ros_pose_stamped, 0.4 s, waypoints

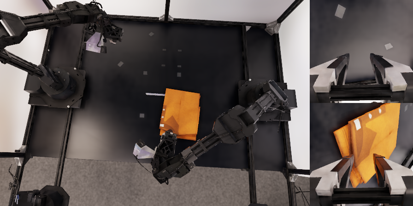R -192 -42 61, 73 -17 -67, 64 -17 75, 32. L 207 250 120, 9 0 -100, 16 99 1, 35. Camera -283 21 928, 26 1 -97, 6 -100 1
right_pose: {position: {x: -0.1915, y: -0.0424, z: 0.0609}, orientation: {x: 0.721, y: 0.559, z: 0.259, w: 0.317}}
right_gripper: {position: 0.0318}
left_pose: {position: {x: 0.2071, y: 0.2504, z: 0.1201}, orientation: {x: 0.079, y: 0.996, z: 0.002, w: 0.044}}
left_gripper: {position: 0.0352}

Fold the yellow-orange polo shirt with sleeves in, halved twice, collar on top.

right_pose: {position: {x: -0.1560, y: -0.1632, z: 0.1032}, orientation: {x: 0.753, y: 0.626, z: 0.169, w: 0.113}}
right_gripper: {position: 0.0331}
left_pose: {position: {x: 0.2072, y: 0.2503, z: 0.1201}, orientation: {x: 0.078, y: 0.996, z: 0.002, w: 0.045}}
left_gripper: {position: 0.0360}
